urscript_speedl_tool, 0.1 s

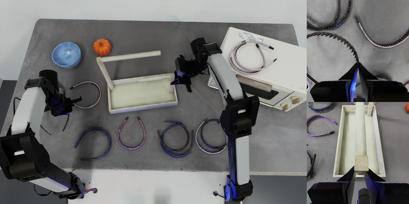R 77 834 433, -65 76 -9, -13 1 99, 15. L -363 859 301, 0 100 0, 95 0 31, 3. Camera 929, -1 93 38, 100 1 0

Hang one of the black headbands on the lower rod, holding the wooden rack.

speedl(in_tool([0.000, 0.000, 0.000, 0.00, 0.00, 0.00]), a=5) # right
rq_move(255) # right
speedl(in_tool([0.000, 0.004, -0.013, 0.00, 0.00, 0.00]), a=5) # left
rq_move(255) # left
